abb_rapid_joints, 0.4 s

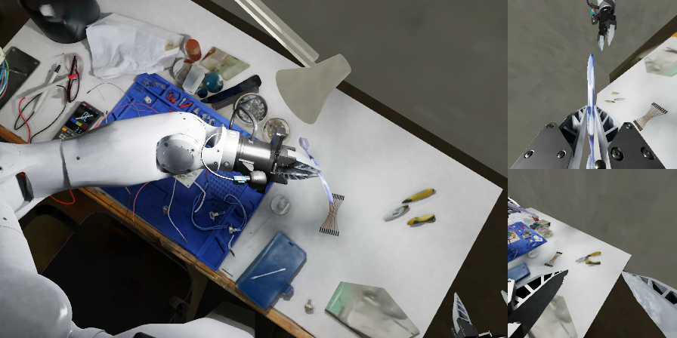R joints 6 50 -34 -119 50 6 35, 249 -405 210, 76 30 -58, 37 -93 0, 82. L joints 45 -40 -11 -99 1 -27 -8, 373 -60 215, 17 -97 -17, -63 3 -78, 11. Camera 155 -15 965, 24 8 -97, 33 -94 0
T_ROB_R: MoveAbsJ [6.3,50.4,-33.6,-118.8,50.0,5.9,34.5], vmax, fine, tool0;
T_ROB_R: g_MoveTo 82.2;
T_ROB_L: MoveAbsJ [45.2,-40.1,-10.6,-99.2,0.5,-27.1,-8.4], vmax, fine, tool0;
T_ROB_L: g_MoveTo 10.6;

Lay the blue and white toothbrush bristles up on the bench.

T_ROB_L: MoveAbsJ [50.7,-37.3,-14.4,-97.2,4.4,-44.5,1.1], vmax, fine, tool0;
T_ROB_L: g_MoveTo 0.0;
